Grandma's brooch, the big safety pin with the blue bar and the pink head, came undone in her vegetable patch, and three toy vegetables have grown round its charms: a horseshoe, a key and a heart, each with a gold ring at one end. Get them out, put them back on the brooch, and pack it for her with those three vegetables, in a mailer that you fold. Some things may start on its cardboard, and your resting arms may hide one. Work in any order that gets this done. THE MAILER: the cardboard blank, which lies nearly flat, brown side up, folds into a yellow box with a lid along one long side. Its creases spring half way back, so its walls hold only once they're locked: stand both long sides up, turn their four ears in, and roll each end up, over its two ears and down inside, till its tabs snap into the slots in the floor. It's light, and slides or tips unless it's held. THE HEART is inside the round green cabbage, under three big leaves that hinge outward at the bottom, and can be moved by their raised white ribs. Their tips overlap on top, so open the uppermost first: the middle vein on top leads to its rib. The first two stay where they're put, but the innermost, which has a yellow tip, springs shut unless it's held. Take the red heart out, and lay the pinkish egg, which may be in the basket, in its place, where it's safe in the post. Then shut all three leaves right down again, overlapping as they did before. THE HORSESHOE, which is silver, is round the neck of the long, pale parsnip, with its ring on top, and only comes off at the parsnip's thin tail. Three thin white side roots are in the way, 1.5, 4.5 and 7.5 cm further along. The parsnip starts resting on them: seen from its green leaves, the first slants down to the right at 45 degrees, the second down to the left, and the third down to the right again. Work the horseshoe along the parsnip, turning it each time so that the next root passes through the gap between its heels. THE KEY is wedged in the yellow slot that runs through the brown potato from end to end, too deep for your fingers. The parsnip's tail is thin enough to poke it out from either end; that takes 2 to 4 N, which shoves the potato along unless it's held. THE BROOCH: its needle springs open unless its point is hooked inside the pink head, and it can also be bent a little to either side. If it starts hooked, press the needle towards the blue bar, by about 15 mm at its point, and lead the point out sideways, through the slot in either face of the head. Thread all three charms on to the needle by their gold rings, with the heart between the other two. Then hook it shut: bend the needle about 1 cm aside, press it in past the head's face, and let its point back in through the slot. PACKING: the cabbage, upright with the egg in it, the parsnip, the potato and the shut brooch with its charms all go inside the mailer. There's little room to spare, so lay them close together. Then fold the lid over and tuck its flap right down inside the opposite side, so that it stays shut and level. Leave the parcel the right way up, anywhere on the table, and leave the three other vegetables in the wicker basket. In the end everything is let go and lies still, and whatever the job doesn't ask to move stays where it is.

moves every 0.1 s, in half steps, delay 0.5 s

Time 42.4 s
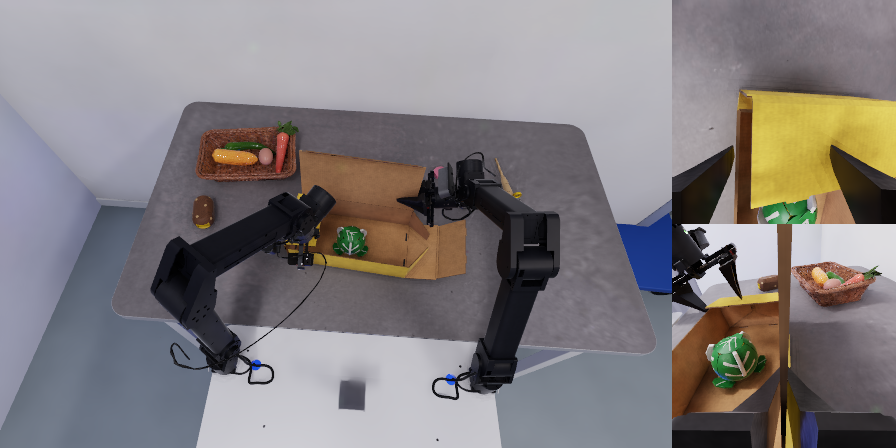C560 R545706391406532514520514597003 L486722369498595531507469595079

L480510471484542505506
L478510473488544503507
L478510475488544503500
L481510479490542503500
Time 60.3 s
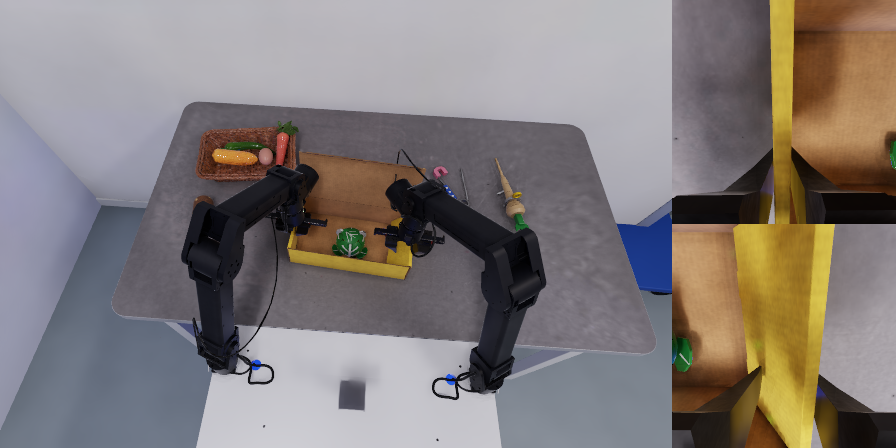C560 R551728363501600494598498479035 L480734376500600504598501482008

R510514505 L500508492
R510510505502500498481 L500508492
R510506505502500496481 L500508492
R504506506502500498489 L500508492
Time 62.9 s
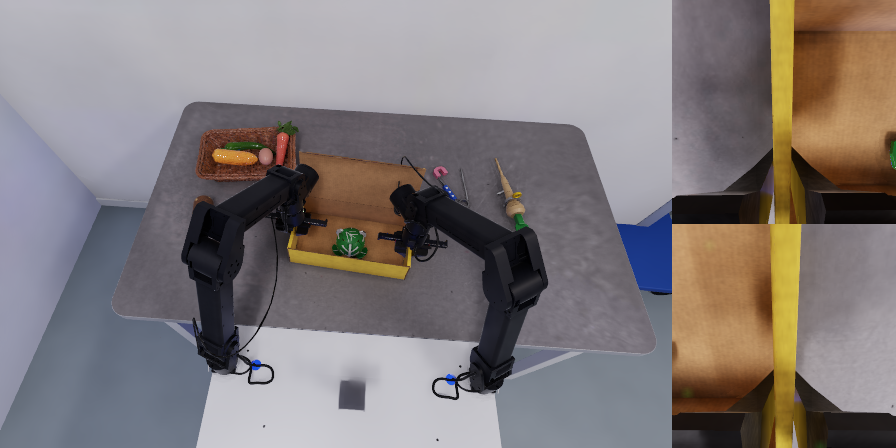C560 R554732363502600494598497480008 L480734377500600504598501483008

R502498532500492500493 L503510518506490500492
R502498534500494500493 L503510516506492500492
R501498520 L503510514506494500492
R501500518500498502493 L503510512504496500492
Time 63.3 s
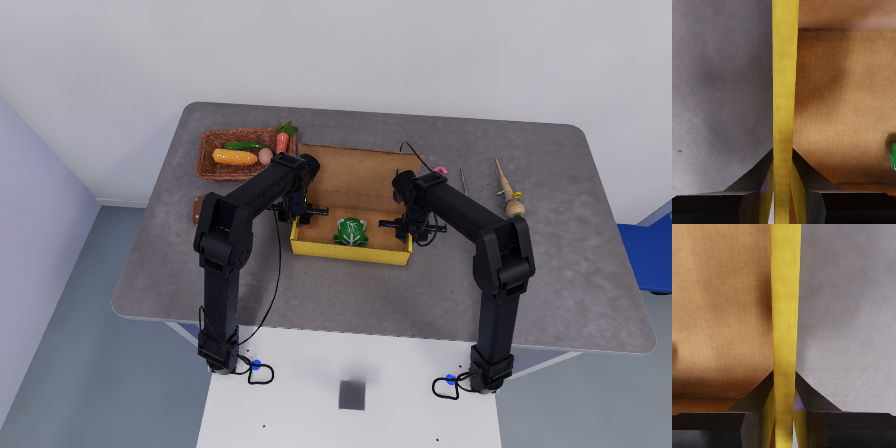C560 R555733374502600495599497485008 L480734383499600499599501490009

R501502520 L503510510
R501502522500498502493 L503510510
R501504522 L502510508
R501504522 L502510506
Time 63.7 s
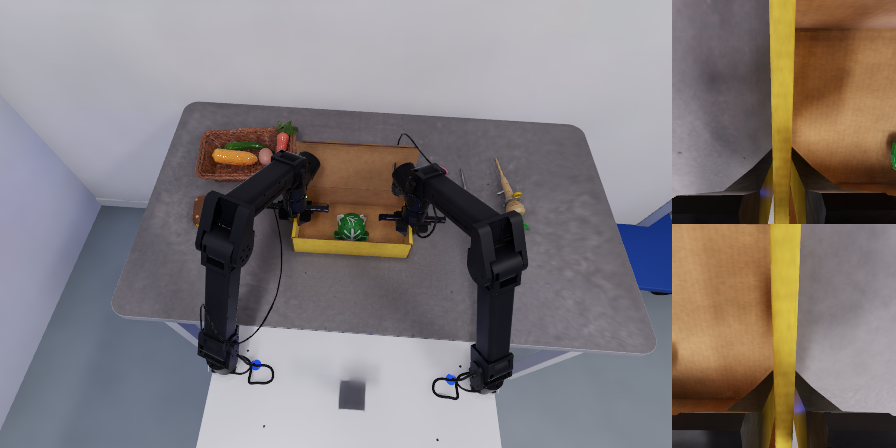C560 R555733379503600495599497490008 L480734385499600500600501493008

R501506522502500500493 L502510506
R501506524 L502510504
R501506520 L502510504
R501506516 L502510502
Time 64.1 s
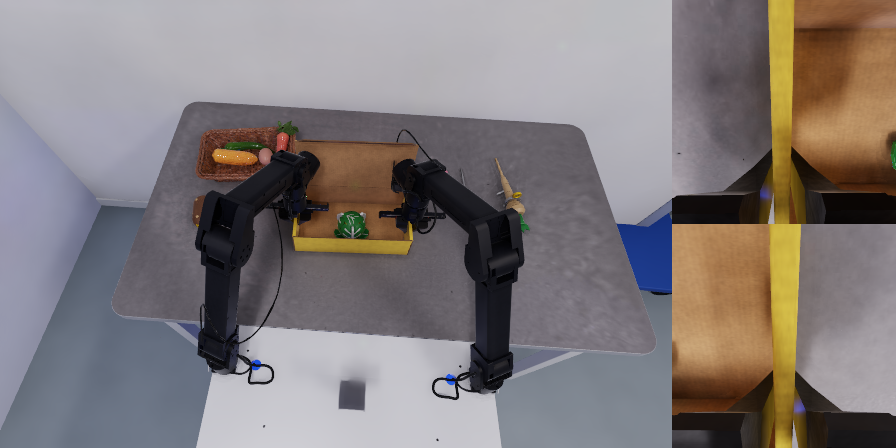C560 R555733382503600494600497492008 L480734385499600501600501495008

R503506514 L504510502
R503506514 L502510502
R501506514 L502508502
R501506516 L502510502
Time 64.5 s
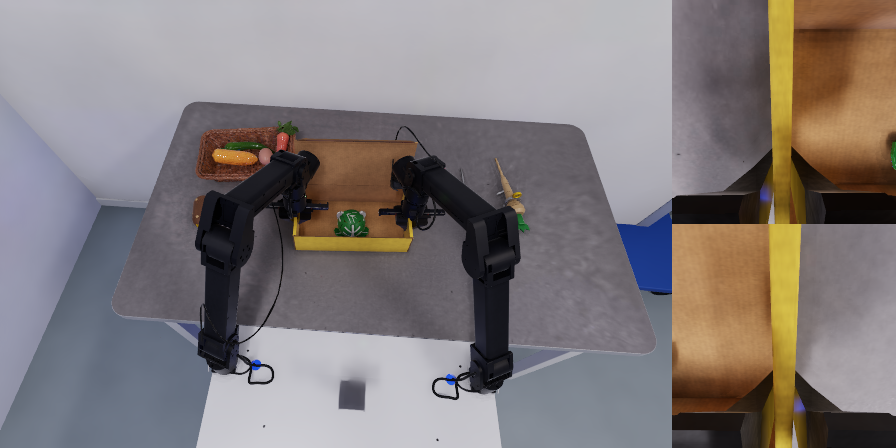C560 R555733383503600493600497494008 L480734386499600502600501497008

R503506514 L502510502
R501506514 L502510502
R501506514 L502510502
R503506514 L502510502
R503506514 L504510502
R501506514 L502510502
R501506514 L502510502
R501506514504502502523 L502510502500502500522
R501506514504502502523 L502510502500502500522
R502504508502502500516 L504506500500502500516
R502498496 L506492506
R502498494 L506492506
R502496494 L506492504
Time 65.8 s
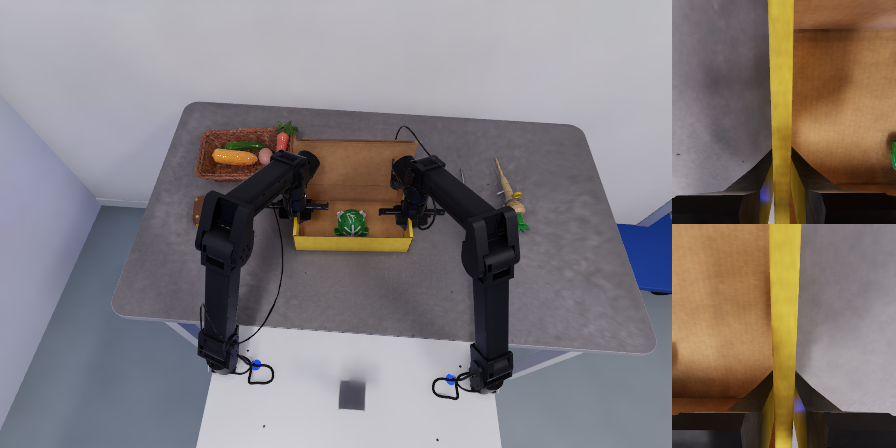C560 R555733384503600493600497494011 L480735386499600502600501497010

R502496494 L506492504
R502450496510500497500 L506444506516500497500
R502402496524500499500 L506396506528500496500
R511388489528490500500 L530386506532500496511
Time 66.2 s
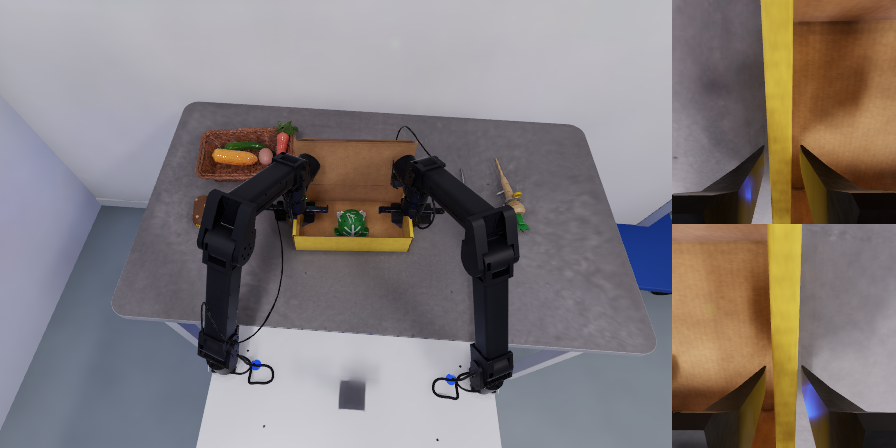C560 R555734386502600496600498493029 L480737385497600500600503496028

R521406481524482502500 L552408499526500496511
R526452474514474503500 L572450494514498497526
R526476474508472503500 L578474493506496496521
R523490477504472506500 L578490495502494496511
R513490483502478504500 L554494495
R513488483504478506500 L556490497504494496520
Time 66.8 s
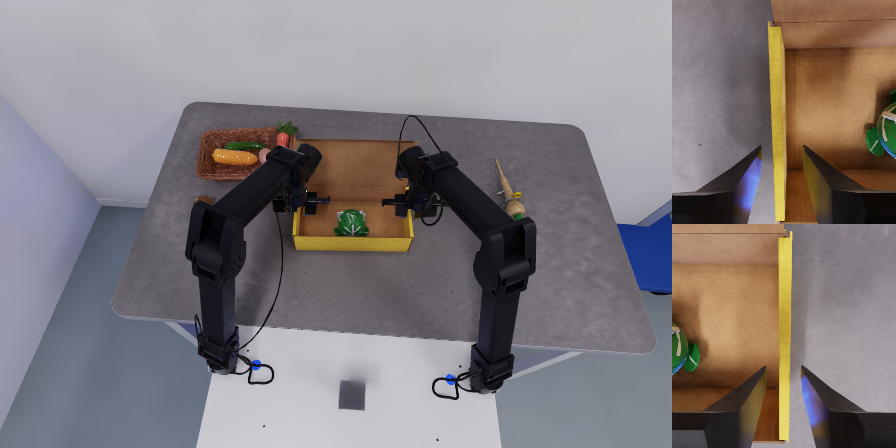C560 R556719386500599510600500496029 L482722387498599515600503495036

R517490477504476506500 L564490498504494498520
R519490477502474506500 L572492496504494496511
R513490483502478506500 L558492492502496496500
R509490483502480506500 L542498499502494496509
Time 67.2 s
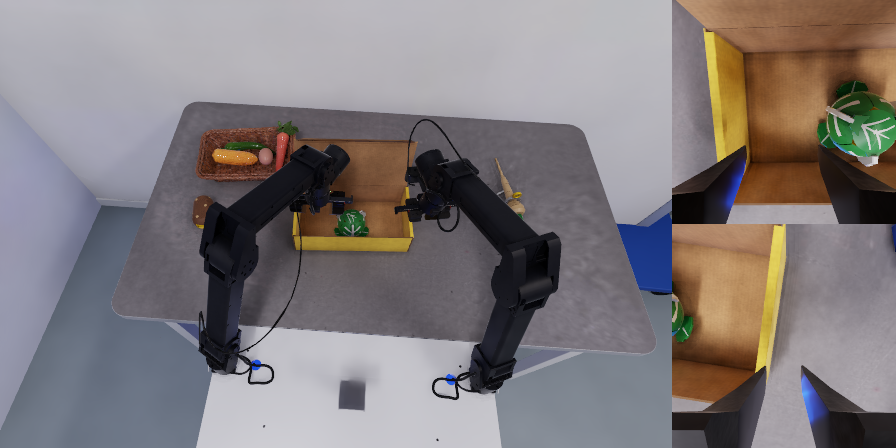C560 R561715382497599516599502510029 L496718385499598518600502495059

R509490483502482506500 L534504502502494496509
R507490486502484504500 L532506500502494498505
R505490486502486504500 L528502502502494496500
R503490488502488504500 L522500503502496496500
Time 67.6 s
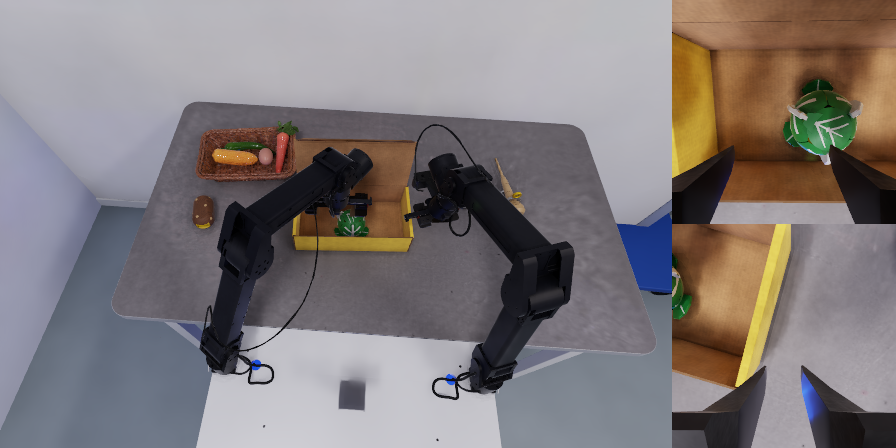C560 R564714379492598517597504523029 L508719384499598519600502497078

R503490490502490504500 L518500503
R503492490500492504500 L522498501502496496500
R501492490500492504500 L522498501504496496500
R501492488500492504500 L520498501
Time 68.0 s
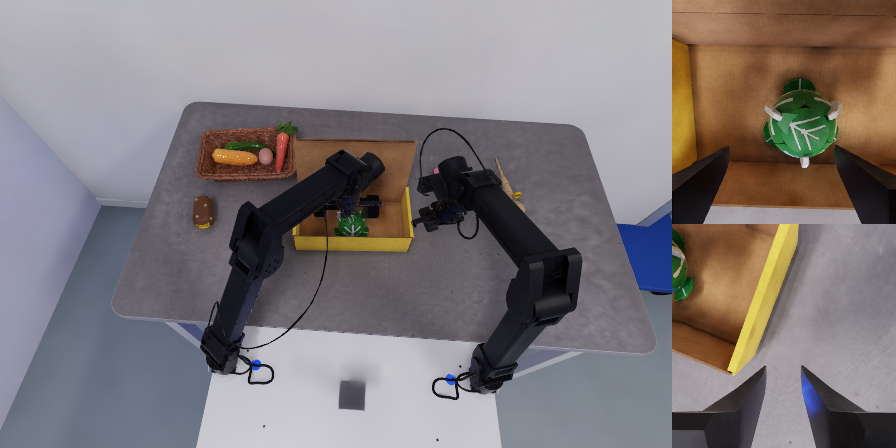C560 R566714376489598517595505532029 L513721384499598519600502499086

R499492490500492504500 L516496503
R498490492500494504500 L512494503
R498492494 L508492503
R498492494 L508490503
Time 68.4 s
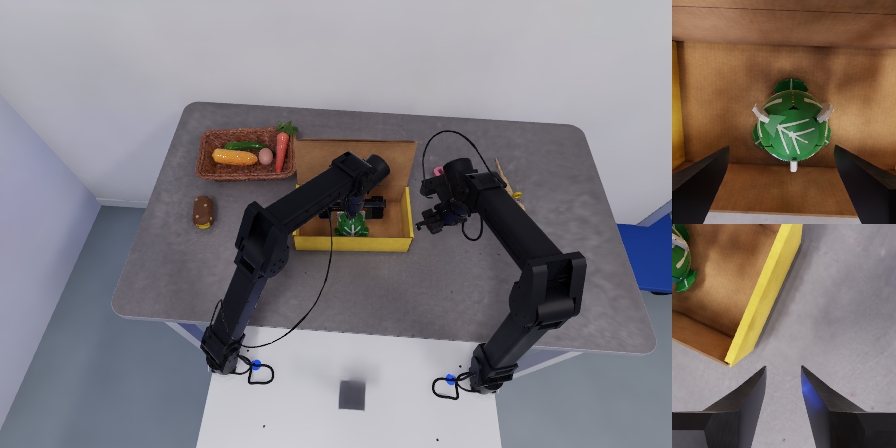C560 R568714375487598518593506536029 L516723384499598519600501501086

R496492494 L508490503
R496492492 L506490504
R496492492 L506492504
R496492494 L506492504
